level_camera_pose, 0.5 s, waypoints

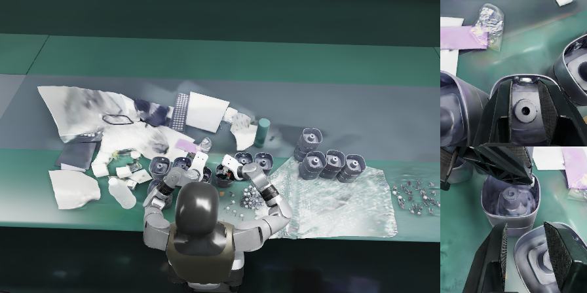R 10 1008 503, -78 56 27, 35 2 94, 30. L -57 1014 533, 24 69 68, 92 6 -39, 20. Camera 1141, 1 85 53, 100 -2 0
R503752376422556527535502594030 L486754383524569568592506461020

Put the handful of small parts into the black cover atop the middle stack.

R503752376422556528535502594030 L486756384527568568593500464007
